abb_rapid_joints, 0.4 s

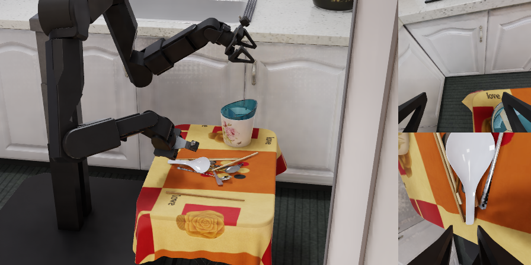R joints -8 28 49 -103 -81 -42 43, 388 -52 60, 11 59 -80, -14 -79 -60, 31. L joints 14 -13 1 110 3 -2 -65, 608 277 305, 85 11 -51, 2 -98 -18, 99. Torso joints 128. Base. Camera 754 -1801 1052, -14 88 -46, 99 16 0
T_ROB_R: MoveAbsJ [-8.1,27.5,48.9,-103.3,-80.9,-41.6,42.5], vmax, fine, tool0;
T_ROB_R: g_MoveTo 31.3;
T_ROB_L: MoveAbsJ [14.3,-12.6,0.9,109.7,3.1,-1.5,-65.2], vmax, fine, tool0;
T_ROB_L: g_MoveTo 99.3;
Set_torso [128.0];
Set_base [0.0,0.0,0.0];

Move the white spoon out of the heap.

T_ROB_R: MoveAbsJ [-8.1,27.5,49.2,-103.1,-80.5,-41.6,42.4], vmax, fine, tool0;
T_ROB_R: g_MoveTo 32.7;
Set_base [-0.1,0.0,0.0];
